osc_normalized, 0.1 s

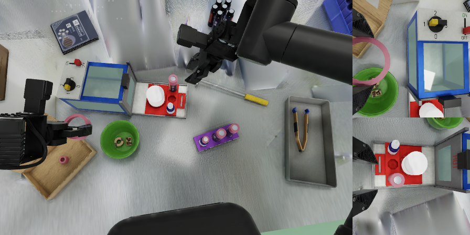R 518 -68 188, 7 40 -91, 99 -17 0, 45. L 334 300 220, 33 -6 -94, -16 -99 1, 79. Camera 176 -2 830, 27 -1 -96, -5 -100 0

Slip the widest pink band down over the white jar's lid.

[-0.018, -0.035, 0.004, 0.022, -0.005, 0.003, 0.14, 0.038, -0.049, 0.020, -0.001, 0.001, 0.007, -0.27]
